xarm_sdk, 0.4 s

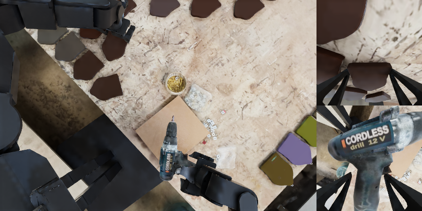R 286 -152 125, -22 28 -94, 84 55 -4, 76. L 361 410 13, -11 -8 -99, 56 -83 0, 92. Camera 287 20 819, 6 8 -100, 82 -58 0
right.set_servo_cartesian([285.9, -152.0, 124.9, -177.8, -20.5, 122.4])
right.set_gripper_position(650)
left.set_servo_cartesian([360.6, 410.1, 13.0, 180.0, 7.9, 34.0])
left.set_gripper_position(778)

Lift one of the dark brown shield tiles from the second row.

right.set_servo_cartesian([380.8, -153.4, 142.2, -178.5, -19.0, 98.7])
right.set_gripper_position(303)
left.set_servo_cartesian([360.3, 407.4, 46.1, 179.8, 8.0, 34.2])
left.set_gripper_position(649)
